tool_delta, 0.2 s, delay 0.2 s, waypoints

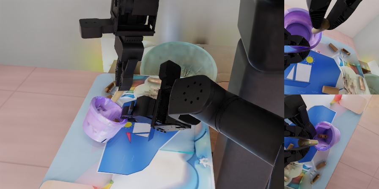R -54 432 647, -17 98 2, -31 -7 95, 20. L -45 524 626, -57 60 57, 79 58 18, 7. Camera 587, 0 58 81, 100 0 0

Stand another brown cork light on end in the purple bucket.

R504492503499497501488 L500500500500500500493
